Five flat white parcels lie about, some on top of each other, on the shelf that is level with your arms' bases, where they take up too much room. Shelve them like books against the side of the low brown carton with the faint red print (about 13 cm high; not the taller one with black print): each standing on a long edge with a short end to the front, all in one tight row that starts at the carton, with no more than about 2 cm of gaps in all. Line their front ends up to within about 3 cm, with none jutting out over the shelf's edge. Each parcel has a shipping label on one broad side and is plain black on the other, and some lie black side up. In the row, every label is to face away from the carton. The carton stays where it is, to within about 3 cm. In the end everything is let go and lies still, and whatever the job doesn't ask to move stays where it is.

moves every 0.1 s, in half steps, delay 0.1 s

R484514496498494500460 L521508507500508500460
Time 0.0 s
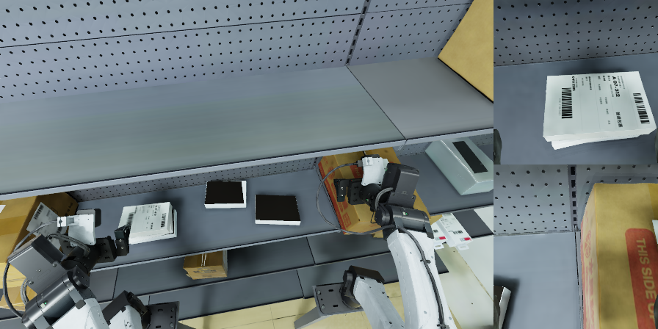C552 R578649350490557582599503510098 L407646313494554584600501507098

R471528490498486498460 L543518514500514500460
R455546486496480497460 L564528521502522498460
R444552482496474497460 L563530525504520499460
R440550484499470496460 L557528528504516499460
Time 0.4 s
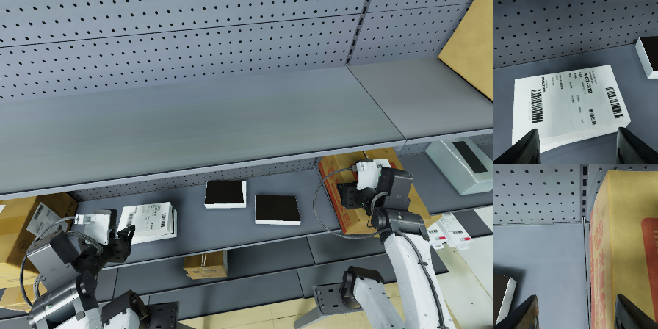C552 R574654348486559579599503515039 L417650315507555583600500492040

R459530490501478496470 L531512524506504501470
R461528493503476496485 L529508528508502501486
R457530492503474496500 L536510531510504499500
R445544487500468498500 L556518534508512499500
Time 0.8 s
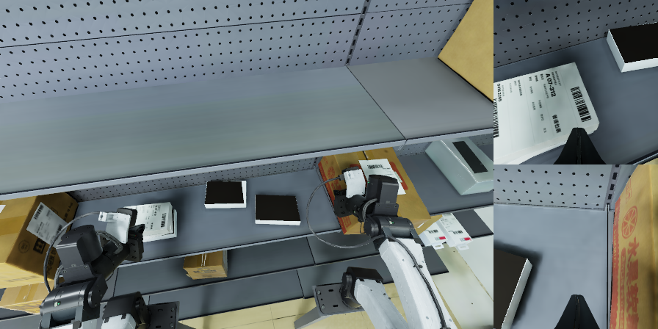C552 R568661346479561576597502526000 L427655318518556581598499479000

R455532490500474498500 L536510529508506497500
R461526493502474498500 L534506535508504497500
R463526493502472498500 L541510538510508497500
R457540490500468498500 L567520539508518497500
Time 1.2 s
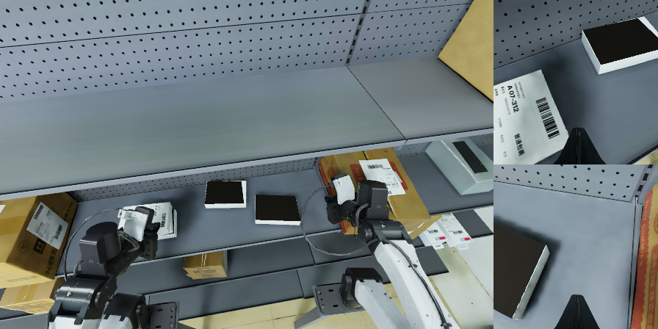C552 R562667344471563572593501537000 L436659321527555579595499469000

R465530491500474500500 L548512531508512497500
R467530493498472500500 L546506534511510495500
R469528494500470498500 L553502537513514496500
R465536491498466498500 L571512540513522496500
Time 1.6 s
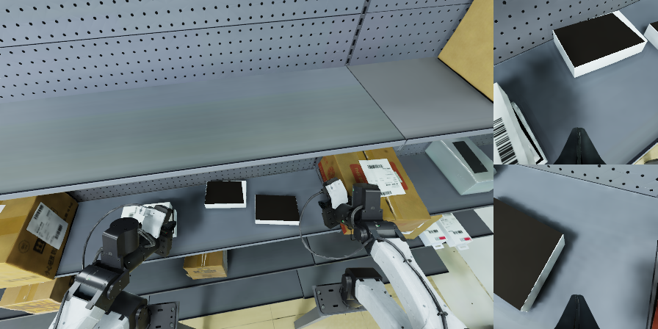C552 R558673343464565567588501547000 L445664324536555575591498458000

R471526490500472500500 L554508532511516495500
R469526492500470500500 L556502534513516494500
R469528490502468500500 L566496535515520492500
R467538488500464500500 L582502537515528492500
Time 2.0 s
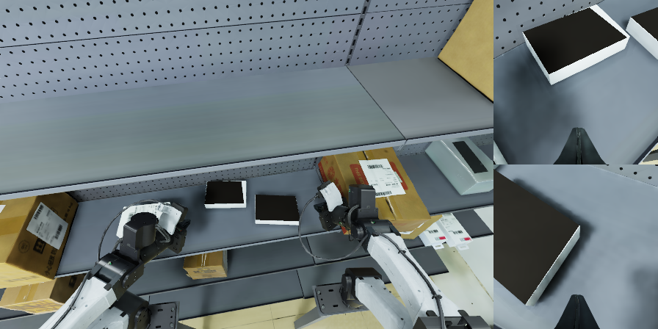C552 R556678342457567561582501557000 L454669328543556570586498449000

R471528488500470500500 L561504528511520493500
R475518493502474502500 L565500527513524492500
R477512493502478502500 L573492528517526490500
R477516491500478502500 L589502532515532492500
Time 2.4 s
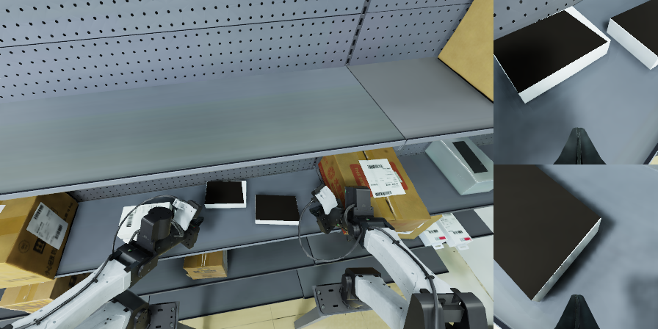C552 R553683341452569555575500566000 L464674332551556565580497440000

R481512489500482502500 L569492523515526492500
R483508490499486504500 L573480530517526490500
R485504490499488504500 L584468537522530487500
R487504490499490504500 L597484541518534488500
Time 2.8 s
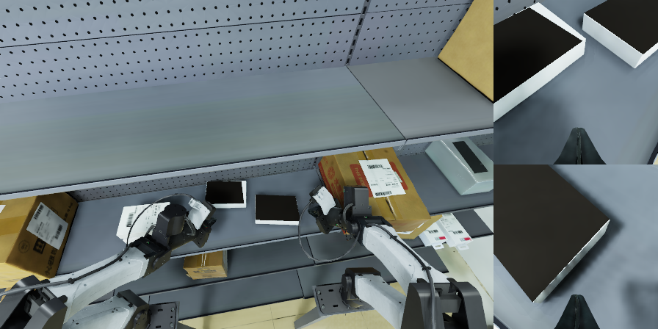C552 R552685342449569552572500570000 L473680334558557558572496431000

R487504488497492504500 L575484530515528490500
R489504490497494504500 L573482526516528488500
R491504491497494504500 L571480526518526488500
R493504491 L575488526515528490500
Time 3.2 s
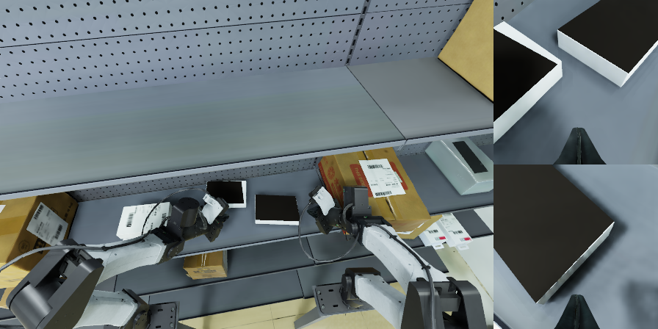C552 R551685341448568551570500571000 L483683338566555551563496422000

R495502493 L568490521513526492500
R499502496 L556484518511522491500
L548484515511520491500
L543486512509516493500
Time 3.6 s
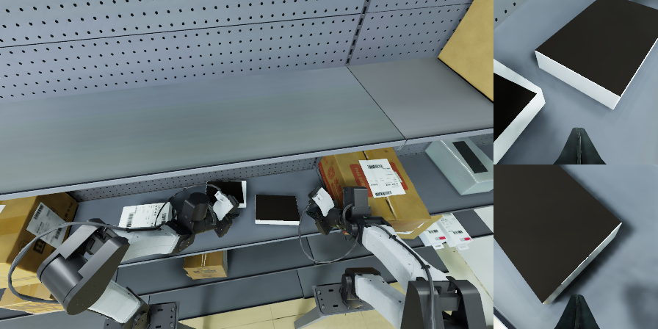C552 R551685340446568550569501573000 L491685341572553545555497416000

L537490509509514495500
L533490507507514495500
L531490508507514495500
L531492508507512495500
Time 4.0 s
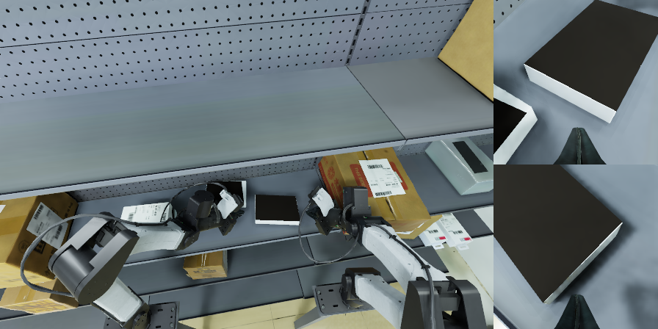C552 R551685340446568550569501573000 L495685342575552542551497414000

L531494508507512495500
L526492505507510495500
L520490503507508495500
L516486502506508497500
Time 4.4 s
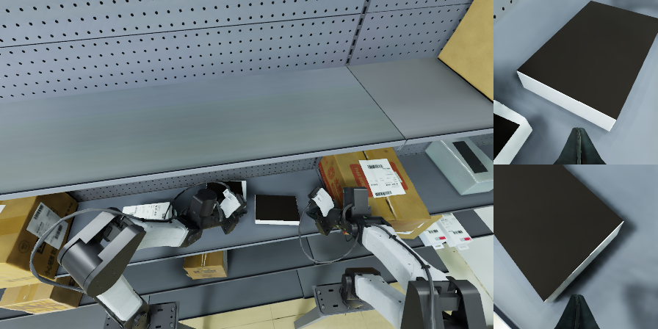C552 R551685340446568550569502573000 L497686343576551540548497412000

L516486502504506497500
L514488502504506497500
L514490502504506497500
L510492501503504496500
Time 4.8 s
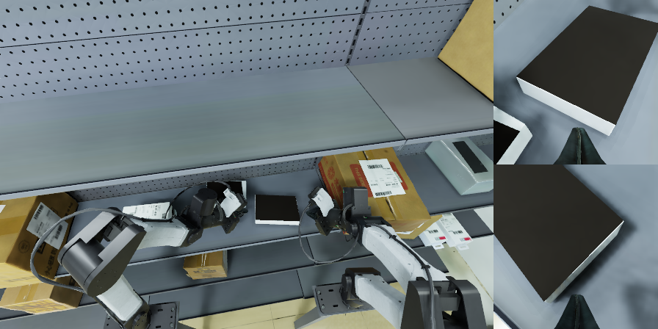C552 R551685340446568550569502573000 L498685343577550540547498412000

L508496501
L504496501
hold
hold
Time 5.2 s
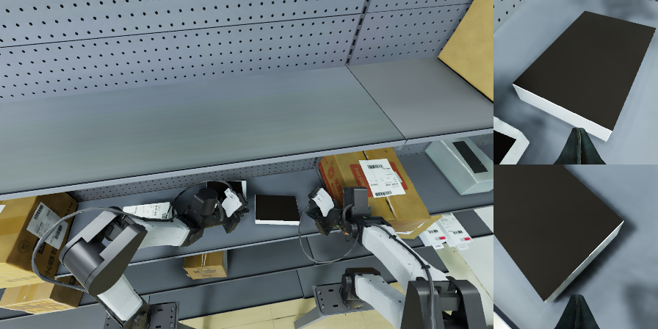C552 R551685340446568550569502573000 L499685343578549539546498411000

hold
hold
hold
R500514502 L500516500
R502530502 L502530500
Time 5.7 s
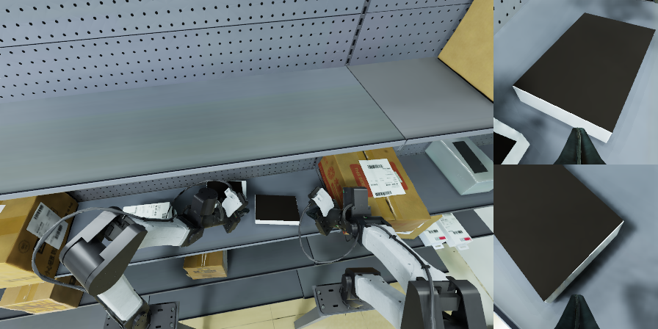C552 R551685340446568550569502573000 L500684343578548539545499411000

R501540504 L504540501
R499536508 L504540499
R498522516508500499500 L504532497
R500512518510502499500 L503526496
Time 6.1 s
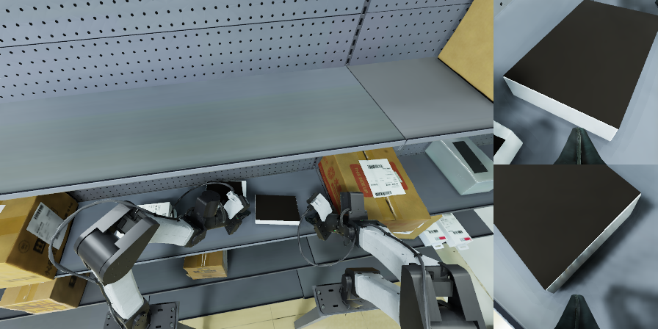C552 R551693338446570547569505572000 L501690344578549538545498411000

R500508518510500499500 L500524498
R500506516510502499500 L496522497
R496508514508502499500 L497522496
R494508513506502499500 L499522496
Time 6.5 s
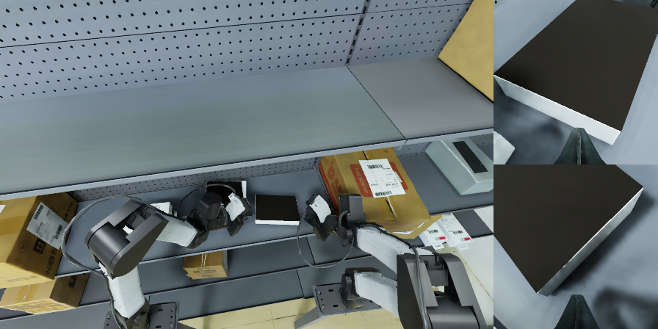C552 R550695339446569548569503573000 L502693344579548538544499410000

R492510513 L499524496
R496506514 L496522497497496504500
R500502512 L492516499497496504500
R502496512 L492508501500494502500
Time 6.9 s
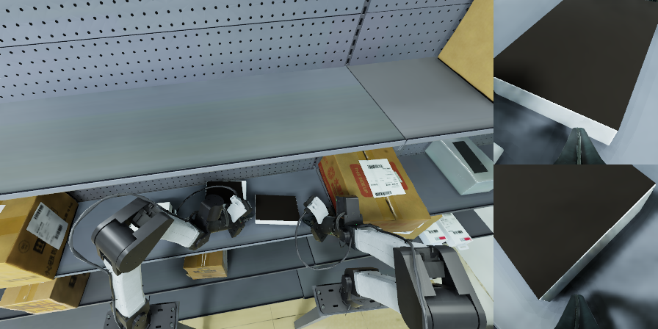C552 R549697339446569548568503573000 L503695343580548537543499410000

R503498510 L492508501
R501498508 L492508501497494504500
R501500508 L490512499497494504500
R501500506 L490512497496496503500
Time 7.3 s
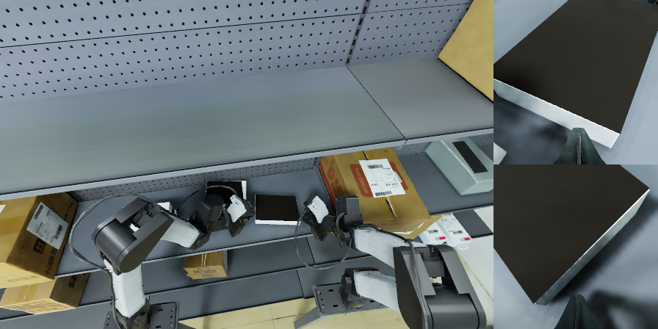C552 R549697340446568549569502573000 L503694344579547539544500410000

L493512495
L495510495
L497506496
L496506497
